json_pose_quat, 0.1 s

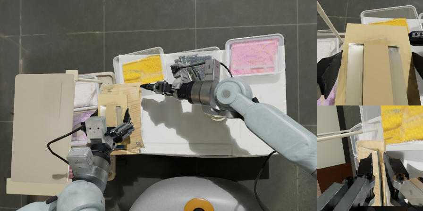R 513 172 76, 14 88 -45, -8 -44 -90, 15. L 439 245 180, 67 1 -74, 2 -100 0, 86. Camera 440 4 910, 1 15 -99, -1 -99 -15
{"right": {"position": [0.513, 0.172, 0.076], "rotation": [0.525, -0.847, 0.069, -0.038], "gripper": 0.015}, "left": {"position": [0.439, 0.245, 0.180], "rotation": [0.005, -0.934, -0.008, -0.358], "gripper": 0.086}}

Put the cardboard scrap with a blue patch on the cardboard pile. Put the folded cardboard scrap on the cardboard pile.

{"right": {"position": [0.512, 0.173, 0.079], "rotation": [0.524, -0.849, 0.059, -0.037], "gripper": 0.016}, "left": {"gripper": 0.074}}
